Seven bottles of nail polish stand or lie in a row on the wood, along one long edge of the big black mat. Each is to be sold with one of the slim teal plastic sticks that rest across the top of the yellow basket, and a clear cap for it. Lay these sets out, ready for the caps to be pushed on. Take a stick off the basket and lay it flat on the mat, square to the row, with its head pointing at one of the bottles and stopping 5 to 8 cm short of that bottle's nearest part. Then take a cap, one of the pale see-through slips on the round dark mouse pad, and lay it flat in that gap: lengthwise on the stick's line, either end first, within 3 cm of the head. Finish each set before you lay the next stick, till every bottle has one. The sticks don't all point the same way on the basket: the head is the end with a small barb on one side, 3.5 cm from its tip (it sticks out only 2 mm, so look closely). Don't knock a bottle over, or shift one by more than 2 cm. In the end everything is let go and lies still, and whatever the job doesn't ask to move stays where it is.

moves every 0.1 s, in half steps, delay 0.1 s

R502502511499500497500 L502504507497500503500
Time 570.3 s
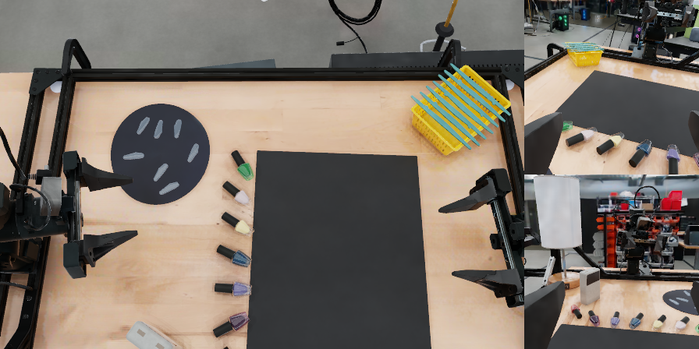C568 R560665293401490492492499600080 L452675309598514517519490402080

R507504522496500492500 L502510511496500505500
R509506524494498487500 L504512514491498508495
R509506524491498482500 L504514514489498513495
R509506524491498482500 L504512514487498513493
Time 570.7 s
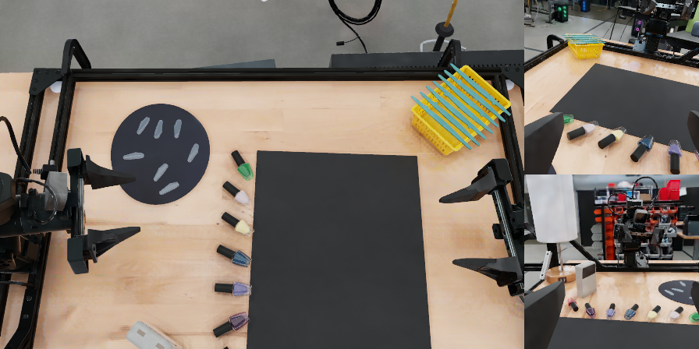C568 R561665297400497492492502600080 L453677311597519517520486403077

R509506524491498482500 L504510514487500513495
R508506526491500482494 L504512514489498513493
R508506526491500482494 L504510514489498513495
R508506526491500482494 L504512514489496513494
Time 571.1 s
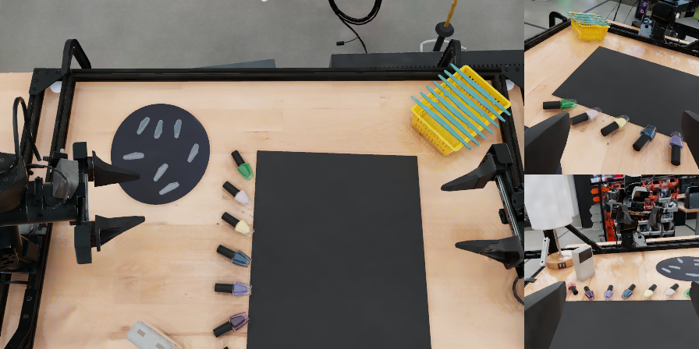C568 R562667303401509492493510599077 L454679314594529516523480405069

R509508524492500480500 L504512514487496513500
R509506524492500480500 L504510514487498513494
R508506526491500482500 L503510516487496513495
R508506526491502482500 L504512514487496514493
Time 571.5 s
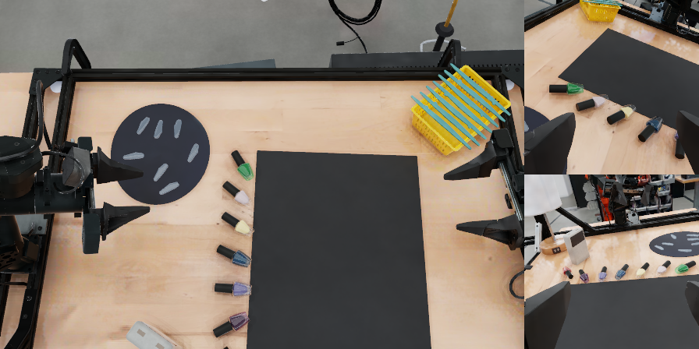C568 R564668308403521492496517598073 L454682317591539516527474407062

R509508524491502482500 L504514514489496515495
R509506524491502482494 L503512516489496513494
R508506526491502482494 L504512514489496513500
R508506526492502480495 L504512514489496513494
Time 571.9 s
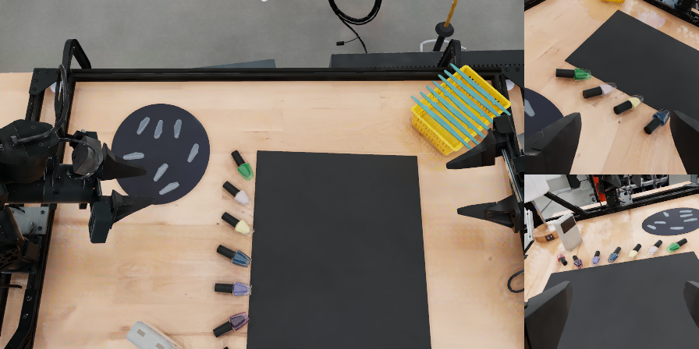C568 R566669313406533492500523597069 L455684320586549515533470410055

R510506527492504480500 L504512514489494513495
R510506527491504482500 L501512515489494513493
R508508526491504482500 L502512513489494513495
R508506526493504483500 L503512516491494514494
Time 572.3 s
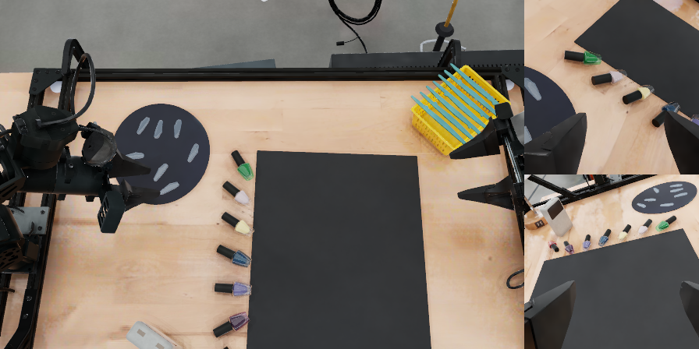C568 R568670318411544492506528596066 L456687323580559514539467414047

R508506526494504481500 L504512514489494513500
R510506527492504480494 L504510514489494513494
R510506527492506480494 L504512514489494513495
R510506527493506483494 L503510516491494514493
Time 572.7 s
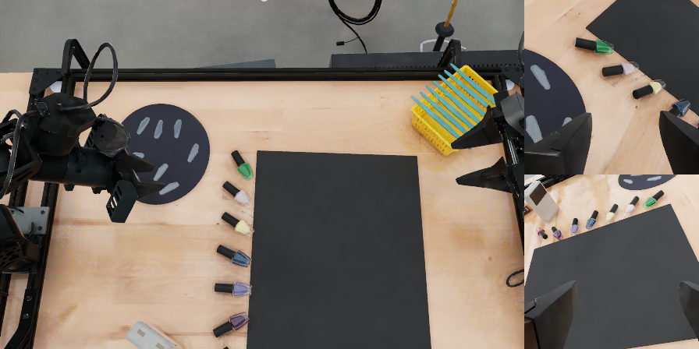C568 R570672324418556491513533593062 L457690326573567512546465418040

R508506526493506483500 L503512516491492514500
R507506528494506481500 L504512514491492514494
R507506528494506481500 L501512515491492514500
R510508527494506481500 L501510515491494514494
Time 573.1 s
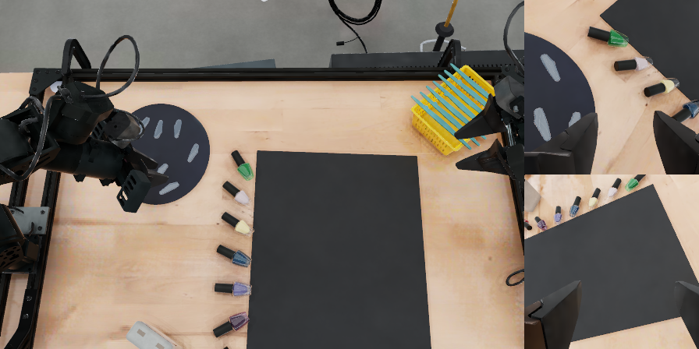C568 R572673329425566492521535591058 L457692329566574511553464423033

R510506527494506481500 L503512516491494514495
R510506527496506482495 L504512514491492514494
R508506526495508484495 L502512513491492514500
R508506526495508484495 L501510515493492515494
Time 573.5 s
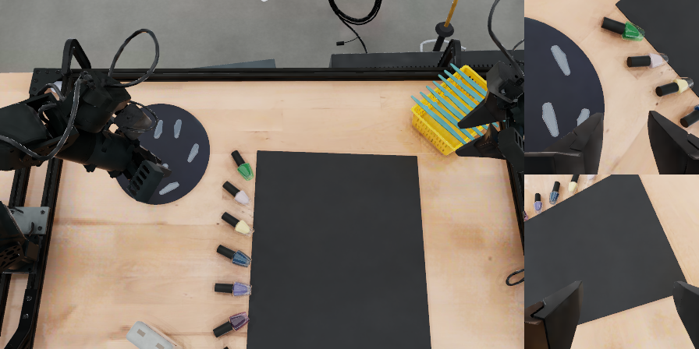C568 R574675335434575492529535589055 L458694332558581509560465428026

R507506528494508481500 L504510514493492515495
R510506527494508481500 L503512516493490515495
R510506527496508482500 L503512516491490514500
R510506527496508482500 L501512515491492514500
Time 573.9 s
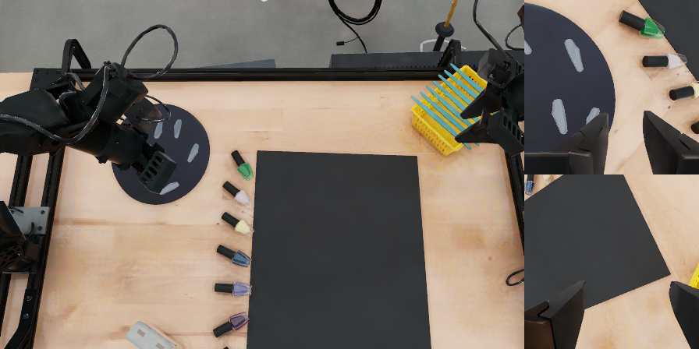C568 R575676340444582493538534586052 L459697335549587508568468434019

R507504528496508482500 L502510513493492515500
R508504526496510482500 L502512513493492515500
R510506527498510482500 L503512516493492515500
R510506527498508482500 L503512516493490515500
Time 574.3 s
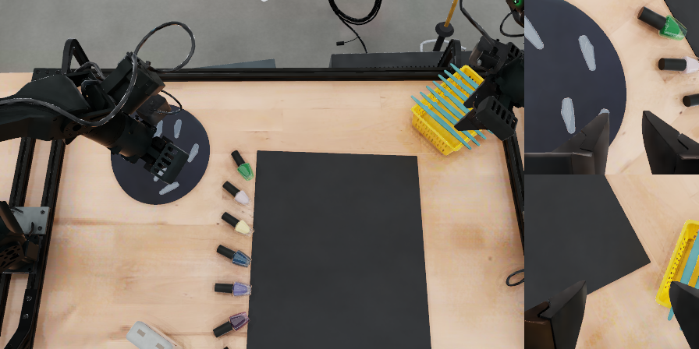C568 R577677346455589493548530583052 L459699337539592506574472439019

R510506527498508482500 L501512515495490515500
R509506529498510482500 L501510515495490515500
R510506527498510482500 L502510513495490515500
R510506527498510482500 L504510514496490513500
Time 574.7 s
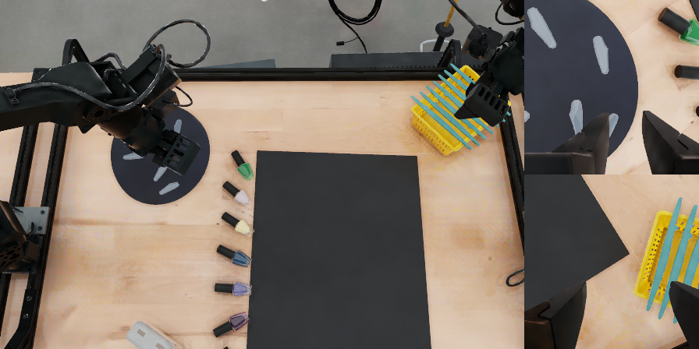C568 R579678351466594494556525579052 L460701340530595504581477445019

R508506526498510482500 L502512513496490513500
R508506526498510482500 L501510515495492515500
R508504526499510483500 L503510516495492515500
R505502516499506489500 L501506509497494509500
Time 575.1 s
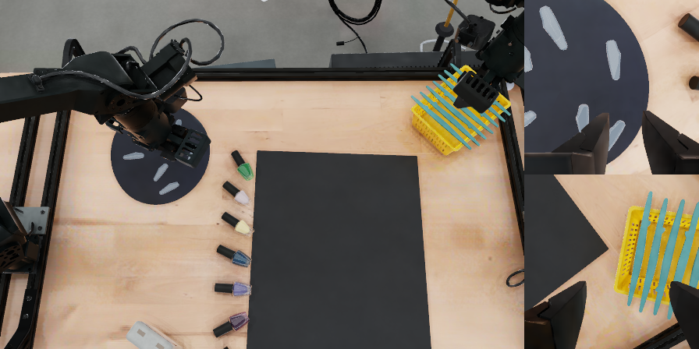C568 R581680356477597495564519575052 L460703343520598502586484451019

R506504515499506489500 L500506506497494508500
R505504516499506489500 L501506509497494508500
R505504516499506489500 L503506510497494509500
R506504515499506489500 L501506509497494509500
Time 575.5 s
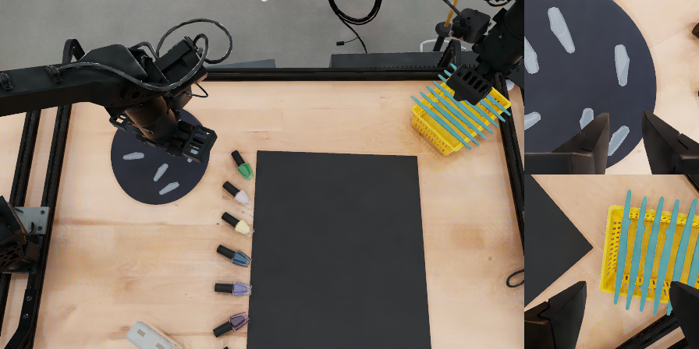C568 R582680360485599496568513572052 L461705345514599500588488455019

R506502515499506489500 L501504509499494508500
R504502514499504489500 L501506509499494508500
R504502512501504492500 L502504507498496506500
R504502512500504494500 L501504504498496506500
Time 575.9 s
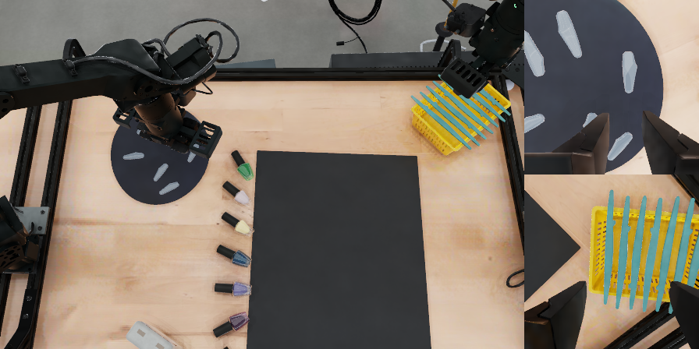C568 R583681363492600496571508570052 L461706347508600500591493459019

R503502510500504494500 L500504506500496506500
R503502510500504494500 L500504506498496506500
R504502508500504494500 L500504506498496506500
R503502510500504494500 L501504504
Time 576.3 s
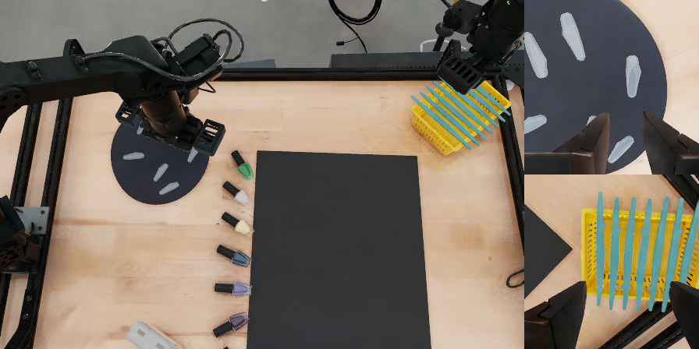C568 R584681365497600496573505568052 L461707348504600499592496461019

R502502507 L501502504501498504500
R501502509501502496500 L501502504
R501502509 L501502504499498504500
R501502509499502497500 L501504504
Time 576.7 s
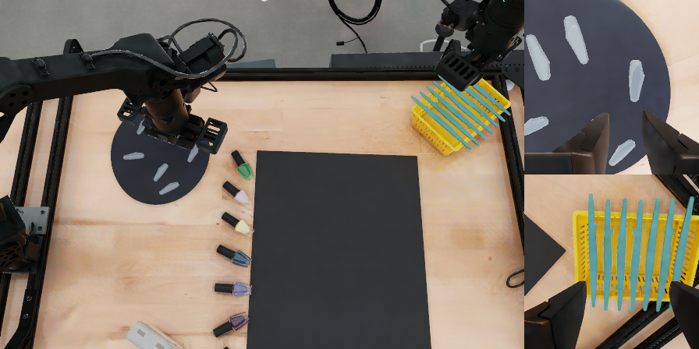C568 R585682366500600497574502567052 L461708349501600498592498462019

R503502510 L502504507499498502500
R504502508499502496500 L502502507501498503500
R503502510 L501504504
R501502504
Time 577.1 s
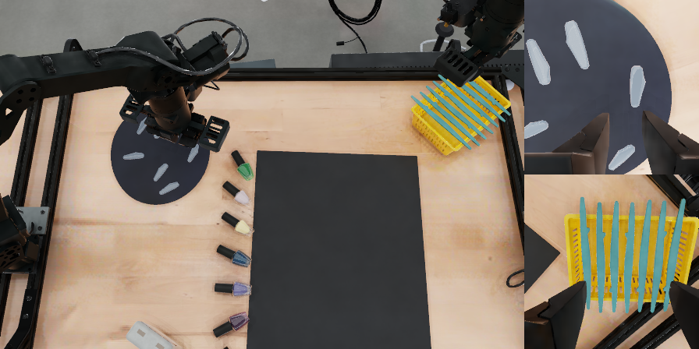C568 R585682368502600497575501566052 L462708350500600498593500463019

hold
hold
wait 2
R493512496
R482540483
